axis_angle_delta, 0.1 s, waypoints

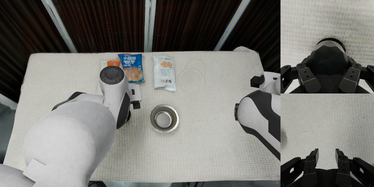R 463 -321 200, 0 0 -100, -8 -100 0, 36. L 484 140 60, 1 1 -100, -97 -26 -1, 68. Camera 216 33 883, 40 3 -92, 11 -99 1

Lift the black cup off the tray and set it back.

right position: 0.0 0.0 0.0; rotation: 0.52 0.06 0.85 0.5
left position: -0.2 0.5 4.8; rotation: -0.58 0.79 0.21 1.3; gripper: 5.3
